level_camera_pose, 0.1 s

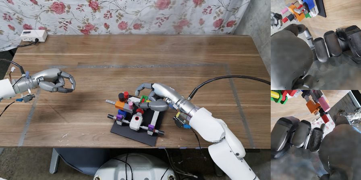R 8 635 375, -83 56 2, -4 -2 -100, 26, tips -51 -136 238, -49 -169 238, -18 -133 140, 0 -134 138, 15 -145 126. L -248 659 433, 81 44 -38, 21 39 90, 0, tips -53 161 210, -55 167 212, -27 150 121, -12 153 121, 8 162 108. Camera 866, 0 84 55, 100 0 0
R502659344417556502496498400026t500500500i500500500m500500500r500500500l500500500 L438665358581544462521539590000t500500500i500500500m500500500r500500500l500500500

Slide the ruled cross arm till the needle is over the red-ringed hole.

R502659344417556502496498400028t500499500i500501500 L445667359586533462524539589000
